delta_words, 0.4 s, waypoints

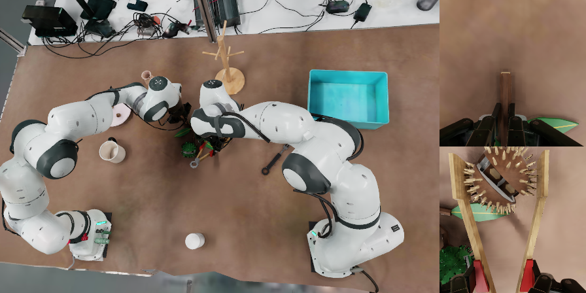R -214 1159 325, -19 89 -42, 85 -7 -52, 67. L -351 1228 506, 1 100 0, 77 -1 64, 14. Camera 1247, -13 95 28, 99 14 0

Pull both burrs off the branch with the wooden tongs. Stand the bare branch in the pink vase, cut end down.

R right 8 down 3 away 6 tipaway 1 cw 1 tipright 2 close 40 L down 1 near 2 tipaway 0 close 14
